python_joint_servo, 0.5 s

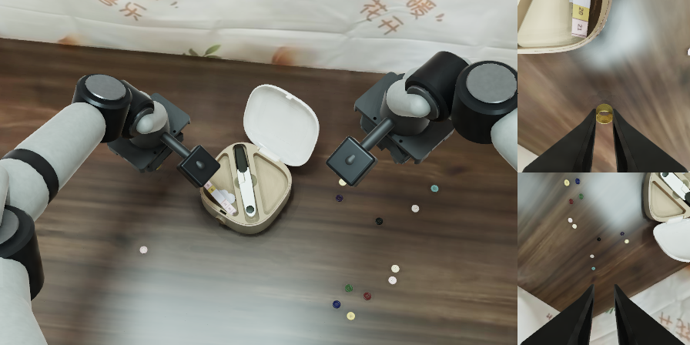R joints -62 37 -60 -90 -22 -8 -82, 493 -90 205, 0 0 -100, 64 77 0, 22. L joints -57 27 -72 -50 -21 -14 -58, 516 232 52, 0 2 -100, -86 52 1, 18. Camera 21 21 1118, 42 5 -91, 12 -99 0
right.servo_j([-1.074, 0.639, -1.046, -1.565, -0.381, -0.147, -1.425])
right.gripper.move(0.022)
left.servo_j([-1.003, 0.474, -1.250, -0.875, -0.374, -0.250, -1.017])
left.gripper.move(0.018)

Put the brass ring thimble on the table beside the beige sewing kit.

left.servo_j([-0.934, 0.400, -1.160, -0.735, -0.467, -0.318, -0.984])
left.gripper.move(0.012)
